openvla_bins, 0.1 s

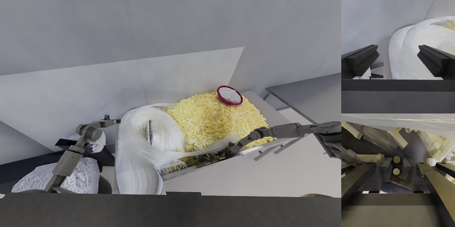R 497 334 1009, -9 57 82, 77 -48 42, 20. L -454 53 943, 2 -9 100, 100 0 -2, 74. Base. Camera 990, 0 -67 -74

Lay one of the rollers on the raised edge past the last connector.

123 127 126 128 127 130 0 128 128 128 128 128 128 255 128 128 128
